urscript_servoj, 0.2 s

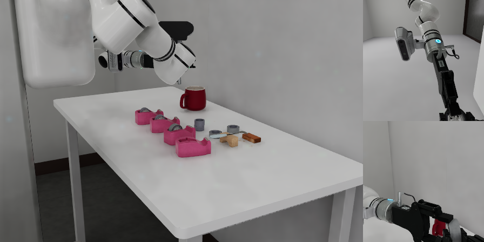R joints 14 80 43 88 -5 32 -132, 356 -42 243, 45 88 -17, 89 -46 0, 18. L joints -33 -89 -17 -67 145 56 71, 355 -17 241, 38 -92 3, -2 -4 -100, 41. Camera -184 -1149 440, 42 86 -29, 90 -44 0
servoj([0.2468, 1.4011, 0.7540, 1.5417, -0.0852, 0.5584, -2.3003]) # right
rq_move(182) # right
servoj([-0.5703, -1.5451, -0.2936, -1.1637, 2.5379, 0.9756, 1.2373]) # left
rq_move(85) # left

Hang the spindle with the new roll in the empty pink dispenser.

servoj([0.2431, 1.3966, 0.7548, 1.5434, -0.0840, 0.5588, -2.2991]) # right
rq_move(255) # right
servoj([-0.5687, -1.5420, -0.2934, -1.1635, 2.5375, 0.9757, 1.2383]) # left
rq_move(35) # left
